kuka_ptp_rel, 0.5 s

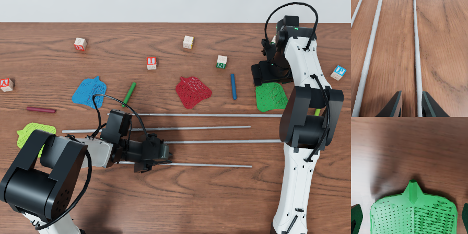R joints -5 148 130 -68 -1 -14, 511 -301 27, 7 2 -100, 13 -99 -1, 91. L joints -19 107 37 6 56 62, 253 23 35, -2 -85 -52, -100 5 -4, 20. Camera 3 -16 893, 41 2 -91, 1 -100 -2

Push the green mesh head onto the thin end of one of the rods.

R: PTP_REL {A1 -0.01, A2 0.14, A3 0.11, A4 -0.09, A5 0.01, A6 0.04}
L: PTP_REL {A1 -0.07, A2 -0.09, A3 -0.17, A4 0.19, A5 -0.05, A6 -0.28}
L: GRIP(20.2)
